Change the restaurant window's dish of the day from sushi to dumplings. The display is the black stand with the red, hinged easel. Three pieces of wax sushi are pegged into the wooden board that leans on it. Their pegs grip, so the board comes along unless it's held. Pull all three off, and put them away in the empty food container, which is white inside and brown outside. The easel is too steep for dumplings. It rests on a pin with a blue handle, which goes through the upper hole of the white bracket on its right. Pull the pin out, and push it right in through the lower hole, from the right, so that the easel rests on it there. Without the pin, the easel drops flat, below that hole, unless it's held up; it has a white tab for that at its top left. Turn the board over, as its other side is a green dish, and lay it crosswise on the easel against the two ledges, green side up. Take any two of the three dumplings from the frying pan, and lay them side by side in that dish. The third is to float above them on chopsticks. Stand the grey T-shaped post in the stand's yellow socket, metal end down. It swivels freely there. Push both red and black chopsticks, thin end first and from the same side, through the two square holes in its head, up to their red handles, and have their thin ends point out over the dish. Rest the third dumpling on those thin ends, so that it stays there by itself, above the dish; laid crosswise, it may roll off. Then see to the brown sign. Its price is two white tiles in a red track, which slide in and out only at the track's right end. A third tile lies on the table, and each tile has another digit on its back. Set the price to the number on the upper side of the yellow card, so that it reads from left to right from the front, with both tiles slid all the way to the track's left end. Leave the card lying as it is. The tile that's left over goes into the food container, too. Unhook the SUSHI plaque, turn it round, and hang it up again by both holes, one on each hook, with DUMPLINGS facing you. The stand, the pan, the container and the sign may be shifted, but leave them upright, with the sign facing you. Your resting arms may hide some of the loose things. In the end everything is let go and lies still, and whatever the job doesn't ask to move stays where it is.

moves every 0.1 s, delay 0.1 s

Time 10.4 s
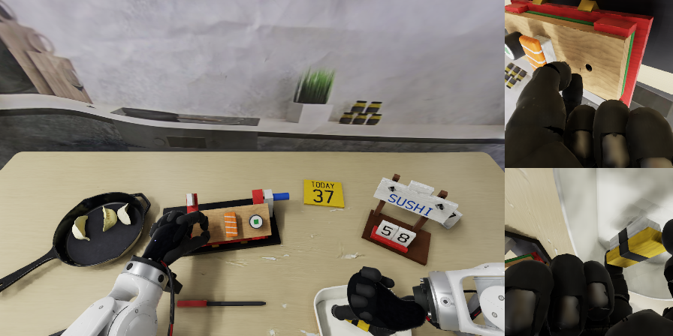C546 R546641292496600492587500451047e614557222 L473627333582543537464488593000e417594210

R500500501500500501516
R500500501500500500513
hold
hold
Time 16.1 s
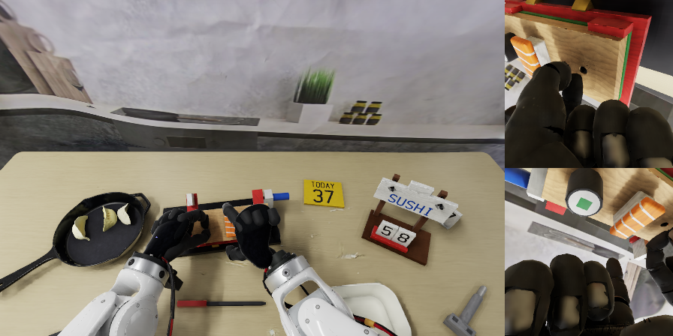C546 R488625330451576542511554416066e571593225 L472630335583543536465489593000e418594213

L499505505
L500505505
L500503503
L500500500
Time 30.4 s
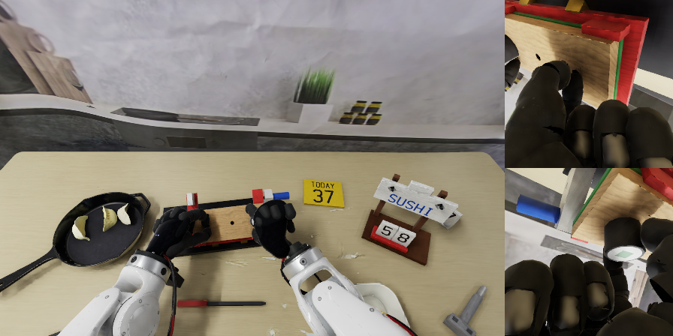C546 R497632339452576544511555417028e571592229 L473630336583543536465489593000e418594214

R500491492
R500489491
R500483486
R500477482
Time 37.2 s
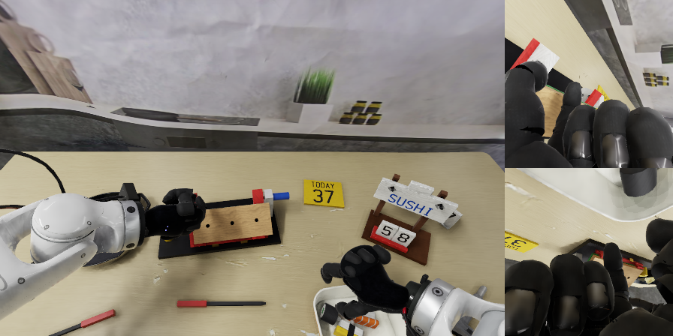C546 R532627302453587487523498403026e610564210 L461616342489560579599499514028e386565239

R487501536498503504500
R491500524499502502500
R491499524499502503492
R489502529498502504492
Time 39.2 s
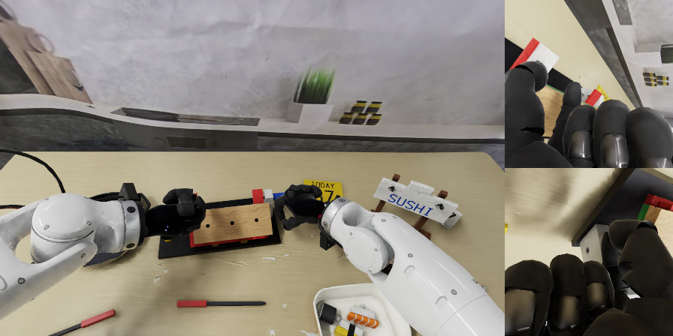C546 R509636343437576484513491401000e578585240 L461616342490560579599499514028e386565239

R489498500
R489498499
R500486500501500500514
R510474501500500500508
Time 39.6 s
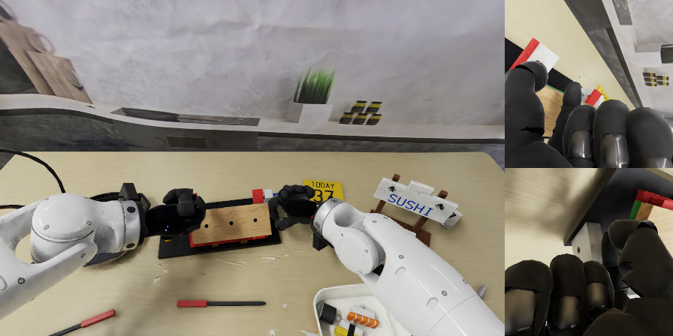C546 R507635342437576484514491401002e578585241 L461616342490560579599499514028e386565239

R519470515501500497516
R521472527502499493514
R517478529502500493526
R513487524502500494521
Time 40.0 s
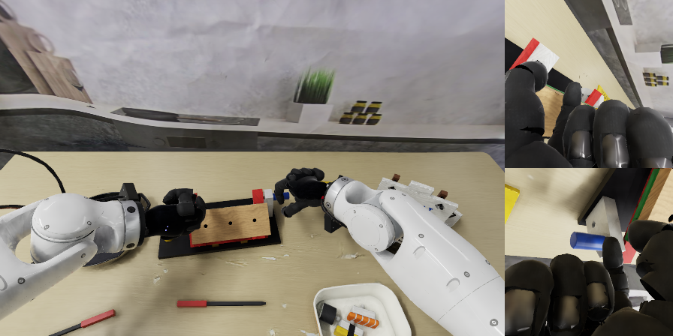C546 R515625351444581485513491401032e580581245 L461616342490560579599499514028e386565239

R508494517501500495510
R505495513501500496500
R504495510500499497500
R503496509
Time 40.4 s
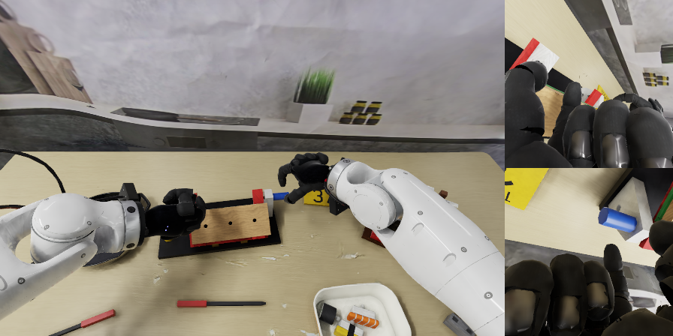C546 R517623355448584485513491401037e579579250 L461616342490560579599499514028e386565239

R503497508501500498500
R503497507
R503497507500500498500
R503496508
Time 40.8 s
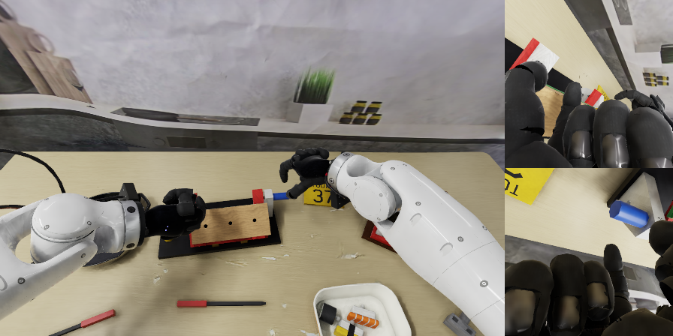C546 R518623358450586486513491401037e578578252 L461616342490560579599499514028e386565239

R501497505500499498500
R501499502
hold
hold
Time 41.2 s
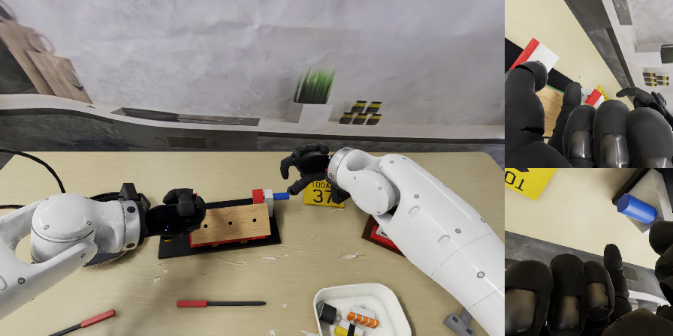C546 R518622359452586485513491401037e578577253 L461616342490560579599499514028e386565239

hold
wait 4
R496495487506500505485
R491491474511500510485
R490505466512500511480
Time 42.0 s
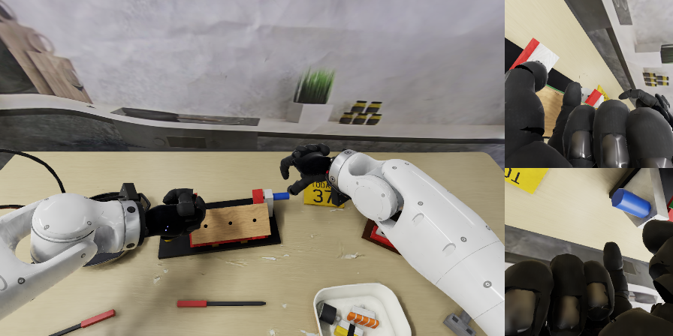C546 R517620355446584493514500401025e580579248 L461616342490560579599499514028e386565239

R489515466512500511486
R495514478506500506500
R496519485503500504500
R493523488506500505500
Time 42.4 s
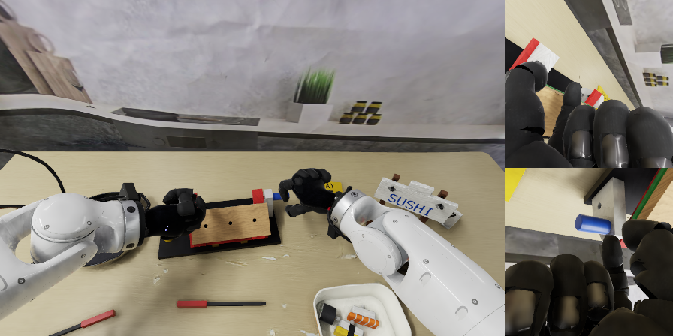C546 R514624346437578504513515402010e582584237 L461616342490560579599499513028e386565239

R494526486502500504500
R493524491500500502491
R491520498501500501491
R488515497
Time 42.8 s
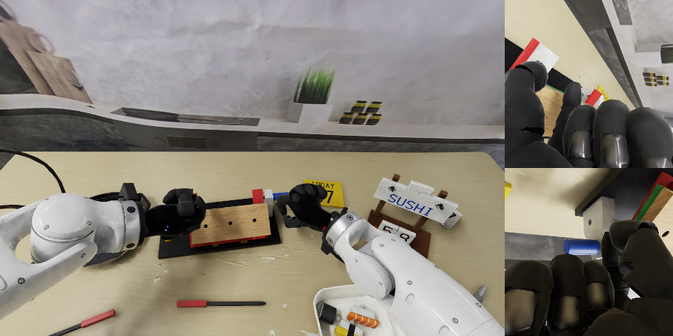C546 R510634342434575505513518403000e580587235 L461616342490560579599499513028e386565239

R489504498
R489499500
R487499499
R491499499
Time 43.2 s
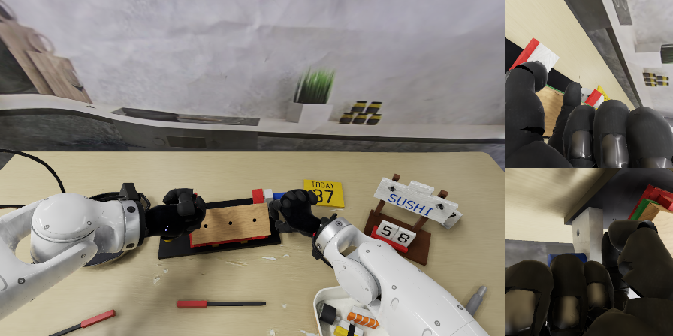C546 R506636342434575505513518402000e577588236 L461616342490560579599499513028e386565239

R497499499
R505488501500500500514
R511477501500500500508
R517473509498501498512
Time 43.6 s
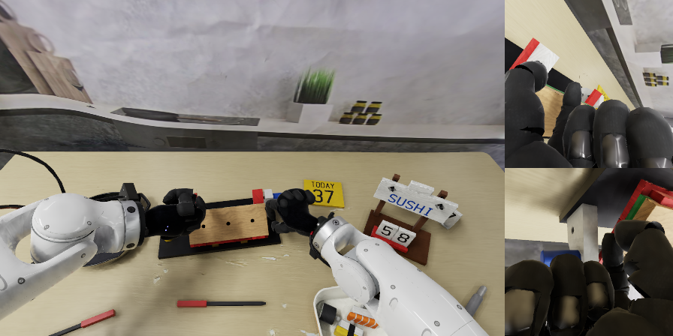C546 R507632342435575504513517402006e578587236 L461616342490560579599499513028e386565239

R518475515495501496509
R516478524494501494517
R514484526493500493513
R511489523493500494506
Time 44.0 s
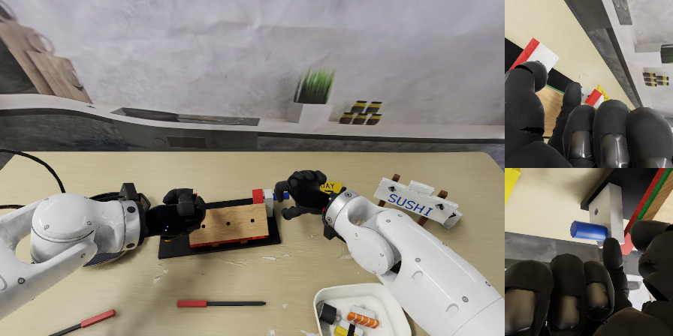C546 R513625349442581496514505401024e581583240 L461616342490560579599499513028e386565239

R507493514497501497500
R504494511498501497513
R505497511496500496513
R505494512497500497507
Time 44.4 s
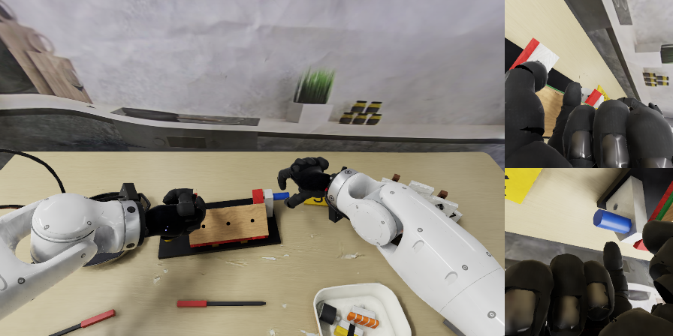C546 R516624354447584491514499401036e580581246 L461616342490560579599499513028e386565239

R504496509497501498500
R503498507497500498500
R502497507498500498500
R503497507498501499500
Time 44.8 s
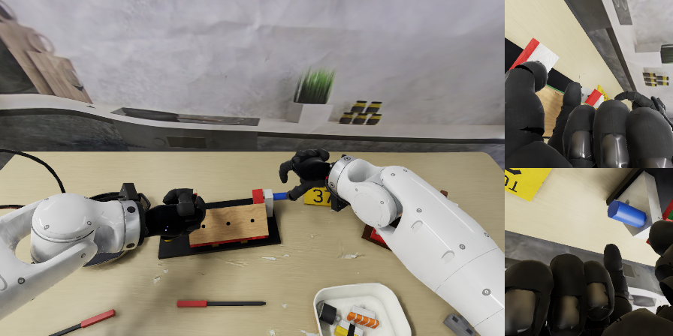C546 R518622357450586488514494401037e579578250 L461616342490560579599499513028e386565239

R502497507497500499500
R502498505
R501498503
hold
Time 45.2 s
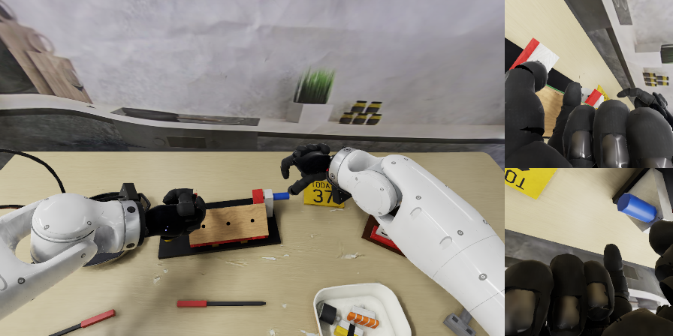C546 R519622359451586486513492401037e578577253 L461616342490560579599499513028e387565239

hold
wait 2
R497508498 L498507508
R495514497 L497513514
R496515496 L496513514500500501500
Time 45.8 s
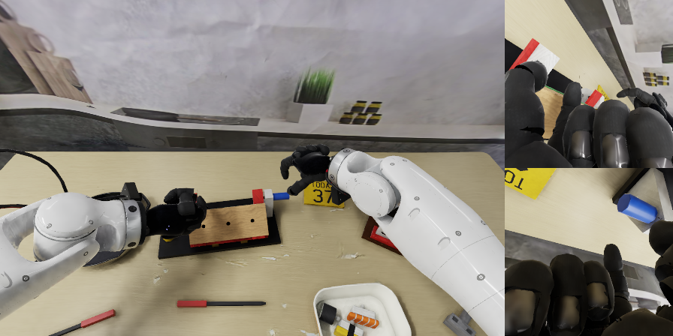C546 R518624359451586486514492401037e578578253 L461618344490560579599499513028e388566240

R497512497 L497511511
R498510498 L498510509
R498509498 L498510507
R498507499 L498508506
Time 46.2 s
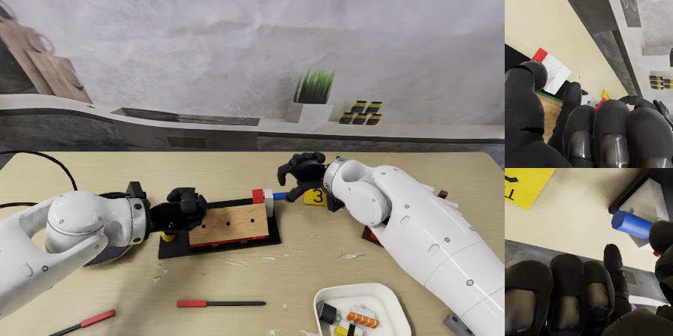C546 R517628358451586486513492401037e576579252 L460622348490560579599500513028e391567243

R499504499 L498504504
R499505499 L499501502
R498507499
R497508498
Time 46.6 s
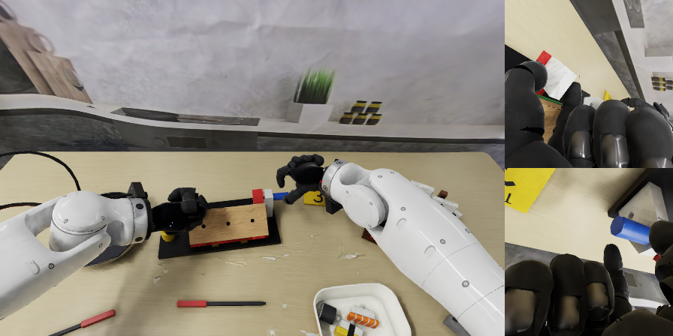C546 R516630358451586486513492401037e575579252 L460623349490560579599500513028e392568244

R497508498
R499506499
R500503499500501499461 L500500500500500500469
R500501500500501499461 L500500500500500500469
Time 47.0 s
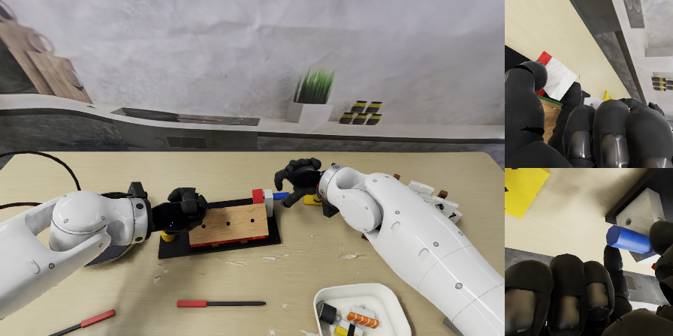C546 R515632358451586487513492401014e575579252 L460624349490560579599500513009e392568244

R500501499500500499489 L500500500500500500494
R500501500500500500489 L499500500500500500494
R500501500500500500489 L499500500500500500494
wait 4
L500499499502500500494
L500498498503500501494
